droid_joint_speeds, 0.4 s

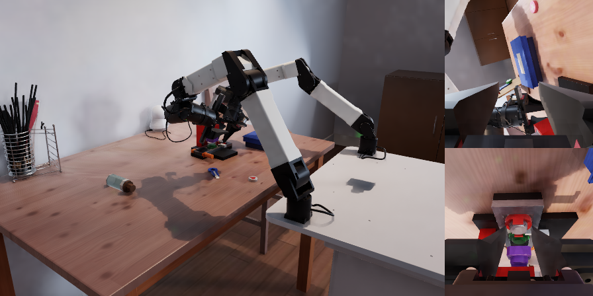R joints 18 146 128 -57 -28 118, 492 -46 42, 5 54 -84, -99 11 1, 35. L joints -8 123 100 -82 65 27, 355 98 155, -23 -89 -41, 26 35 -90, 44. Camera -343 1109 502, 55 -77 -33, -81 -58 1

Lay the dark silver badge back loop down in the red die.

[0.00, -0.01, 0.04, -0.05, 0.00, 0.00, 0.59, 0.02, -0.03, 0.03, 0.03, -0.03, -0.06, 0.49]
